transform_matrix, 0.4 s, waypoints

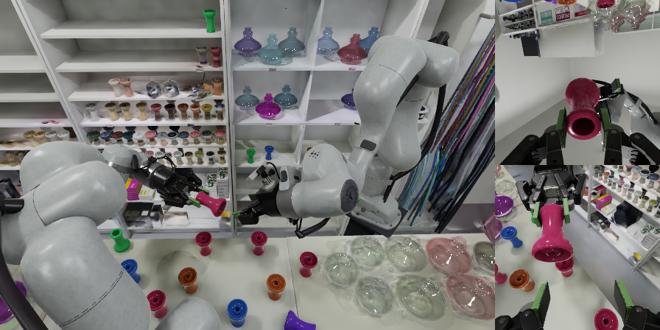R 192 80 504, 79 16 -59, 19 -98 0, 80. L 304 149 504, -96 -27 -10, 27 -96 3, 43. Camera -206 473 1136, 53 -55 -65, -72 -69 0
right matrix: 0.576 0.194 0.794 0.192 0.113 -0.981 0.157 0.080 0.810 0.000 -0.587 0.504; gripper: 0.080
left matrix: 0.101 0.273 -0.957 0.304 0.002 -0.962 -0.274 0.149 -0.995 0.026 -0.097 0.504; gripper: 0.043

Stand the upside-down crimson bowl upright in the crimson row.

right matrix: 0.457 0.239 0.857 0.197 0.108 -0.971 0.214 0.106 0.883 -0.005 -0.470 0.517
left matrix: 0.004 0.260 -0.966 0.313 0.004 -0.966 -0.260 0.143 -1.000 -0.003 -0.005 0.504; gripper: 0.003
